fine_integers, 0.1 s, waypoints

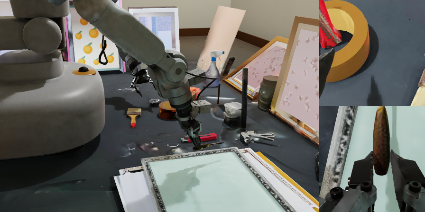R 455 -394 107, 35 10 -93, 26 -97 0, 15. L 397 143 96, 25 -79 -56, -96 -27 -4, 87. Camera 158 -1218 600, 19 91 -38, 98 -20 0
45517,-39384,10656,-30143,-3958,-5606,1493,39684,14334,9563,18905,-14556,10312,8663

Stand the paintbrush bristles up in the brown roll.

45509,-39421,10651,-30175,-3942,-5570,0,36748,14948,8563,17668,-15929,9284,9204
